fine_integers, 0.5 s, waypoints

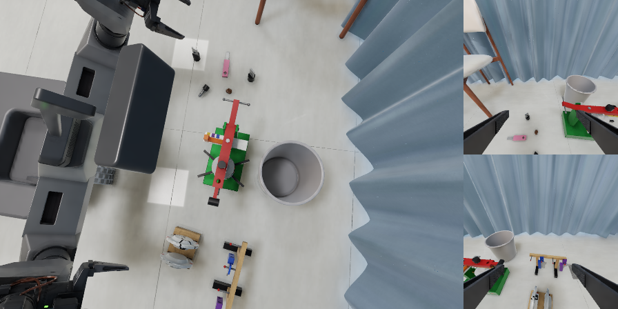R 153 -333 520, 83 1 -55, 2 -100 0, 94. L 174 336 527, 80 1 -59, 1 -100 -1, 94. Camera 365 -89 1080, -2 16 -99, 99 15 0
15262,-33285,51993,-27602,-203,-14834,9440,17407,33623,52718,-27946,-146,-14087,9440

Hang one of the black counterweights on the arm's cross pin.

15262,-33285,51993,-27602,-203,-14834,9440,23859,33767,48644,-30014,-85,-9020,5307
